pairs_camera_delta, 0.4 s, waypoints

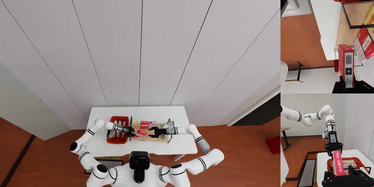R 82 322 1004, -94 15 30, 7 -78 62, 43. L -48 343 1050, 79 40 46, 5 -80 60, 20. Camera 1344, 3 -62 -78

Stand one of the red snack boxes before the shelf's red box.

R: position x=+0 y=+0 z=+0 grip=-1 | L: position x=+8 y=+4 z=-3 rotation rx=-1.9 ry=+1.5 rz=+0.0 grip=-4
